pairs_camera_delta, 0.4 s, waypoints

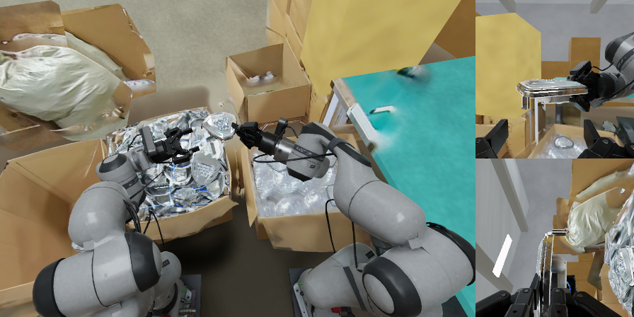R -13 -113 929, -88 -42 21, -7 55 83, 15. L -155 -74 938, 92 -36 13, 37 77 -52, 88. Camera 1551, -3 -54 -84

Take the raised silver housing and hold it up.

R: rotation rx=-0.1 ry=+0.0 rz=+0.0 grip=-15 | L: position x=+94 y=-33 z=+11 rotation rx=+4.4 ry=+9.9 rz=-5.7 grip=-1
